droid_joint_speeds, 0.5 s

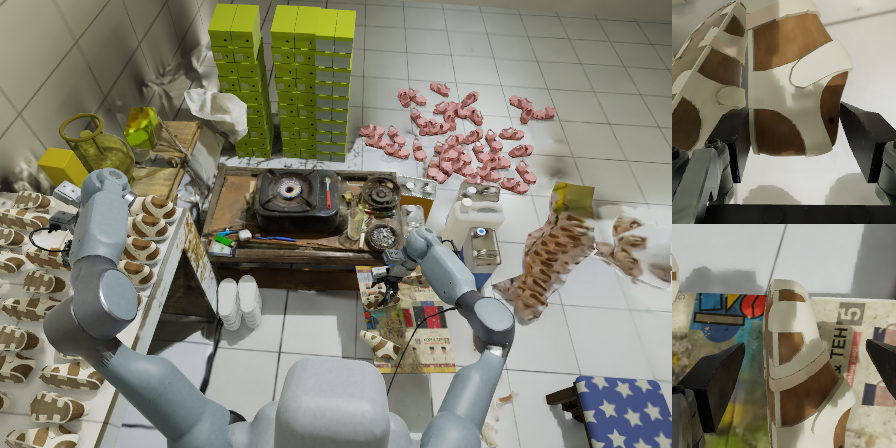R joints 17 63 -70 51 29 1 -77, 551 -118 9, -22 37 -90, 94 33 -9, 78. L joints -91 -57 164 -67 156 21 -74, 404 714 380, -18 58 -79, 97 -5 -26, 54. Camera -80 5 1338, 57 3 -82, 9 -100 3

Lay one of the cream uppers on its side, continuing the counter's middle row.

[0.00, 0.02, -0.08, -0.01, 0.05, 0.01, 0.05, 0.72, 0.02, 0.01, 0.00, -0.04, 0.02, -0.04, 0.04, 0.31]
